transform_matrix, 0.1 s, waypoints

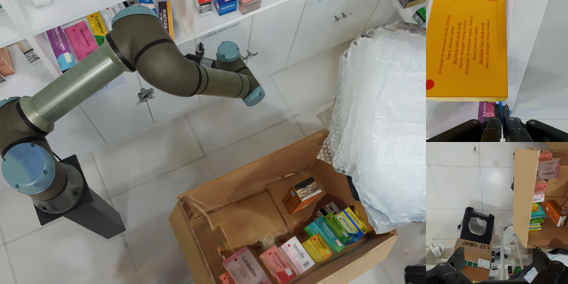R 377 -394 1127, 48 -1 -88, -1 100 -1, 88. L 449 684 612, -75 66 0, -1 0 -100, 4. Camera 283 -131 1853, 16 32 -93, 90 -44 0
right matrix: -0.877 -0.006 0.480 0.377 -0.013 1.000 -0.010 -0.394 -0.480 -0.015 -0.877 1.127; gripper: 0.088
left matrix: 0.665 -0.006 -0.747 0.449 0.747 0.000 0.665 0.684 -0.004 -1.000 0.004 0.612; gripper: 0.004

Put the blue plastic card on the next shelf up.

left matrix: 0.665 0.006 -0.747 0.449 0.747 -0.006 0.665 0.682 -0.001 -1.000 -0.009 0.620; gripper: 0.000
